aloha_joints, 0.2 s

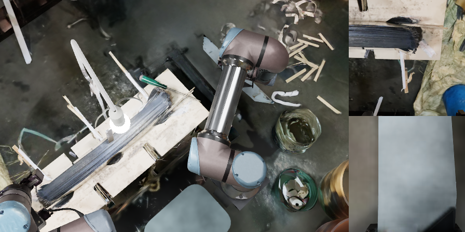R joints 30 -7 83 -165 -90 -59, 425 -715 5, 0 0 -100, 1 100 0, 78. L joints 73 -126 111 -103 -82 -15, 378 306 858, 49 -2 -87, 1 100 -2, 88. Camera -22 99 1959, 23 -21 -95, -66 -75 0
[1.267, -2.198, 1.942, -1.801, -1.439, -0.260, 1.00, 0.530, -0.122, 1.441, -2.877, -1.577, -1.024, 0.89]

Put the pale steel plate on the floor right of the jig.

[1.267, -2.198, 1.942, -1.801, -1.439, -0.260, 1.00, 0.532, -0.129, 1.445, -2.875, -1.577, -1.023, 1.00]
